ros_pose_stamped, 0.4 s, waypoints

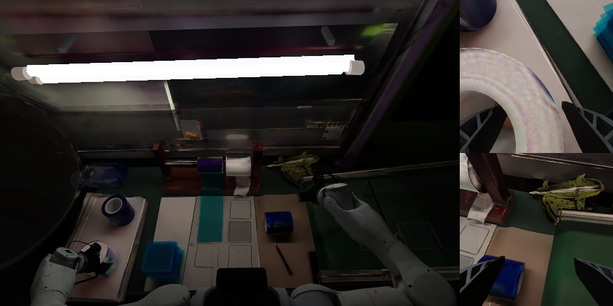R 465 -312 300, 57 14 -81, 24 -97 0, 80. L 225 608 131, 30 -15 -94, -50 -86 -2, 62. Camera -65 6 1245, 63 3 -77, 1 -100 -3
right_pose: {position: {x: 0.4647, y: -0.3117, z: 0.2997}, orientation: {x: -0.945, y: -0.114, z: -0.305, w: 0.036}}
right_gripper: {position: 0.0796}
left_pose: {position: {x: 0.2246, y: 0.6077, z: 0.1315}, orientation: {x: 0.951, y: -0.257, z: 0.168, w: 0.036}}
left_gripper: {position: 0.0617}

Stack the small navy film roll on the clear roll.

left_pose: {position: {x: 0.2003, y: 0.6197, z: 0.2217}, orientation: {x: 0.951, y: -0.258, z: 0.168, w: 0.037}}
left_gripper: {position: 0.0619}
